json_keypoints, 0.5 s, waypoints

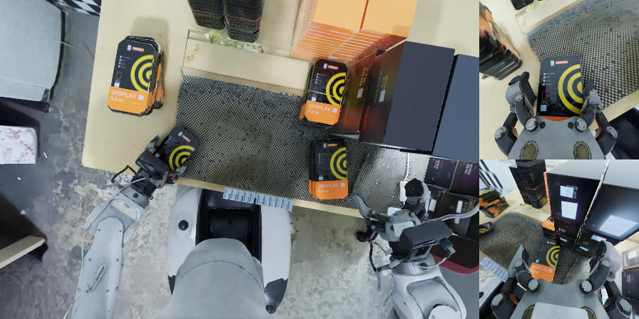R 253 -343 202, 92 26 -28, 28 -96 2, 121. L 304 150 29, 73 -49 -48, -61 -78 -13, 97. Camera 358 -30 717, -11 0 -99, 2 -100 0
{"right": {"points": [142.2, -374.4, 235.4, 233.6, -275.3, 201.1, 272.6, -410.4, 203.4]}, "left": {"points": [217.0, 208.7, 86.8, 268.6, 104.8, 21.0, 339.8, 195.7, 36.5]}}

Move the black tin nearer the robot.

{"right": {"points": [147.5, -361.5, 228.4, 227.7, -258.9, 186.4, 278.3, -380.1, 192.9]}, "left": {"points": [220.1, 191.7, 92.1, 265.3, 89.4, 27.9, 332.4, 155.1, 40.2]}}
